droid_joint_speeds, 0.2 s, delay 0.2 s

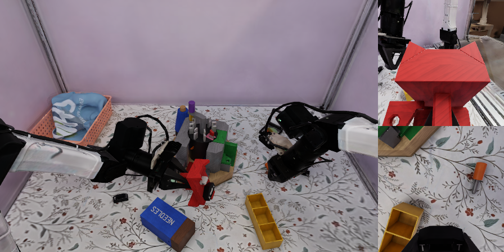R joints 31 88 63 -47 -2 -1, 286 -229 109, 28 19 -94, 51 -86 -2, 43. L joints -40 101 51 26 66 21, 201 18 180, -34 -93 -15, -94 34 0, 14. Camera -171 12 679, 76 2 -65, 2 -100 0

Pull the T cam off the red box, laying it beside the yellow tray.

[-0.01, 0.14, -0.21, 0.20, -0.01, -0.03, 1.00, 0.00, 0.00, 0.00, 0.00, 0.00, 0.00, 1.00]
